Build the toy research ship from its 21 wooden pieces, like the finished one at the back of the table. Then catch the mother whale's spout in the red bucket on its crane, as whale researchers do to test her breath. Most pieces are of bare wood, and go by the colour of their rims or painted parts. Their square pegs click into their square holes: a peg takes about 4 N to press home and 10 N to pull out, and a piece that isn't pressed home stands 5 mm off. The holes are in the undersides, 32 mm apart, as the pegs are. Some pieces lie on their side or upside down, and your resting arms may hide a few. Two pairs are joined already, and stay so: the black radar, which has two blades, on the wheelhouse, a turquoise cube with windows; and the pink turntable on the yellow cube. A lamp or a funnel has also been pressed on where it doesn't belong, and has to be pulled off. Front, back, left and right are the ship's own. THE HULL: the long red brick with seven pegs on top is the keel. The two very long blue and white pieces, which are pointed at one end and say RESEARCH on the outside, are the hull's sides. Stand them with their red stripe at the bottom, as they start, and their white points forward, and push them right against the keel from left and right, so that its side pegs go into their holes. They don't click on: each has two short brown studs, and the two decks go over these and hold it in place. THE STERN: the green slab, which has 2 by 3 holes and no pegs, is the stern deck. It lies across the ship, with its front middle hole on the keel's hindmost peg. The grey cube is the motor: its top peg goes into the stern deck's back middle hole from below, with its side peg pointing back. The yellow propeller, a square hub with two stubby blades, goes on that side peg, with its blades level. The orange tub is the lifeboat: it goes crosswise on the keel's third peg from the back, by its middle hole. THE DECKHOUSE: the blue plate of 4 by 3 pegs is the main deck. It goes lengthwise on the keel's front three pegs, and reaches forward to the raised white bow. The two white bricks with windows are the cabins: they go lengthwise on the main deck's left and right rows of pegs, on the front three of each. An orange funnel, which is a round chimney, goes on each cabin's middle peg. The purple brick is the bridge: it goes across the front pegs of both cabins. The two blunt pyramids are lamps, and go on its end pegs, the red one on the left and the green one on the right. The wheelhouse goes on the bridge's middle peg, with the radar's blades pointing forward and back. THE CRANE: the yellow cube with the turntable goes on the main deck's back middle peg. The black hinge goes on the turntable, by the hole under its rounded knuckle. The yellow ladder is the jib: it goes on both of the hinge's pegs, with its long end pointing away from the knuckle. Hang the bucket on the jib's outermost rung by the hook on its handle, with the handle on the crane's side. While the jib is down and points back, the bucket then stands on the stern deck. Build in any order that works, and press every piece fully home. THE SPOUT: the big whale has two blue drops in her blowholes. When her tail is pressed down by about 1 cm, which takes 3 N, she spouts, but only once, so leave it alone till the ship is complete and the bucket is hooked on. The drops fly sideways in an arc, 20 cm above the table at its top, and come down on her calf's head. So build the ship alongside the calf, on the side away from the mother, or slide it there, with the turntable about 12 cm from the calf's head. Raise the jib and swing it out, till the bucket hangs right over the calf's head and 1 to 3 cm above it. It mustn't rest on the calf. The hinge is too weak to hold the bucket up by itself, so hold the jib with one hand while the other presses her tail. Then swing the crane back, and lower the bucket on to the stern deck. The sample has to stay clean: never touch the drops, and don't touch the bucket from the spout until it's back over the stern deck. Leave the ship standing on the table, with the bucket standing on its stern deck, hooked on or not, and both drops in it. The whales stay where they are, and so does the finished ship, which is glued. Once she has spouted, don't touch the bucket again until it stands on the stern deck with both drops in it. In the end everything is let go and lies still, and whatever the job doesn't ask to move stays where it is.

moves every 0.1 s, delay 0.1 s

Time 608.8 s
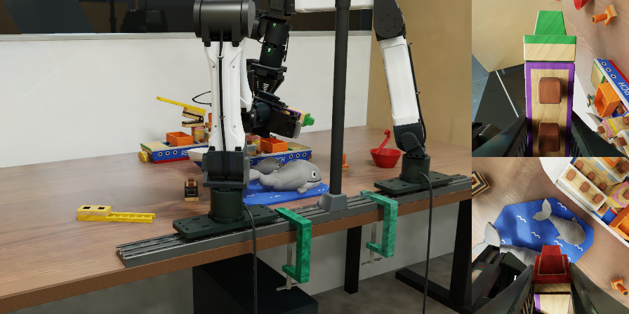C514 R520539559480598508539500592031 L533543553563506578477597510031

R527513487495496487490 L457486524505476501490
R526512488495496488490 L456487525505475500490
R524511489495497489490 L455486525505474500490
R526512488495498488490 L453485526505474500490
R528513488494499487490 L452484527506473501490
R527513487494498487490 L454482526507474501490
R527513486494497487490 L455481525507475501490
R527513487494497487490 L455484525506475501490
R528513489495497487490 L454487525505474501490
R528513490496497487490 L454490525504474501490
R528513488495497487490 L454487525505474501490
R527513487495497487490 L455485526506474501490
R527513488495497487490 L455485526506474501490
R527513488495497487490 L454485526506474501490
R527513488495497487490 L454485526506474501490
R527513488495497487490 L454485526506474501490
R527513488495497487490 L454485526506474501490
R527512488495497487490 L454485526506474501490
R527512488495497487490 L454485526506474501490
R527513488495497487490 L454485526506474501490
R527512488494498487490 L453486526505473501490
R527512488494499488490 L451486527505473501490
R526511488494499488490 L449486528505472501490
R526511488494500488490 L448486528505471501490
R527511489494501488490 L446486529505470501490
R527511490494502488490 L444486529505469501490
R527511490494501488490 L444486529505469501490
R527511490494501488490 L444486529505469501490
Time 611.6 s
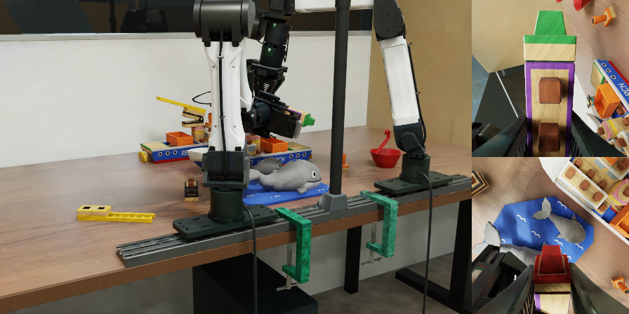C514 R520540559481598508540500592031 L533543553563507578477597510031

R526511488494499488490 L448486528505471501490
R525511486494497488490 L452486527505473501490
R528512487494498487490 L450486527506472501490
R530513487493499486490 L448485528506471502490
R526511489494499489490 L448487528505471501490
R521508490495499491490 L448488528504471499490
R523510488494499490490 L448484528506471500490
R525511486493499489490 L449480528507471501490
R526511488494499488490 L448484528506471501490
R526511490495499488490 L448487528505471501490
R526511491496500488490 L447490528503470501490
R527511492496500488490 L447492528502470501490
R526511490495499488490 L447489528504470501490
R525511488494499489490 L448485528505471501490
R525510488494499489490 L448485528505471501490
R525510488494499489490 L448486528505471501490
R525510489495499489490 L448486528505471501490
R525510489495499489490 L448486528505471501490
R526511489495499489490 L448486528505471501490
R525511488494499489490 L448486528505471501490
R525510488494499489490 L448486528505471501490
R525510488494499489490 L448486528505470501490
R525510489494499489490 L447483529506470500490
R524511489494500489490 L447481529507470500490
R524511489494500489490 L447479529508470500490
R524511489494500489490 L447478529508470500490
R526512488494499488490 L447478529509471501490
R528513487493498487490 L448477529509471502490
